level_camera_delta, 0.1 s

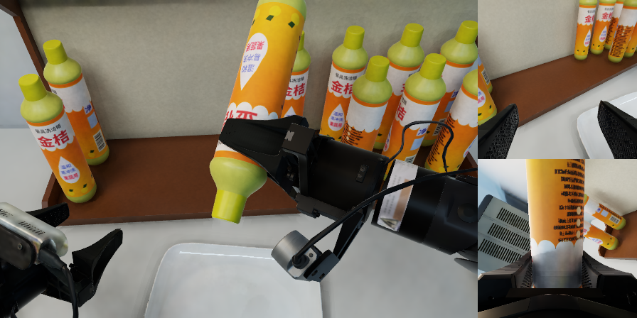R 1 263 269, -86 5 50, 28 87 40, 46. L -185 389 263, 45 30 84, 88 0 -47, 77. Camera 550, -1 72 69, 100 1 0

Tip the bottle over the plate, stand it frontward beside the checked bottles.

R501455544459515557455 L500500500500500500501
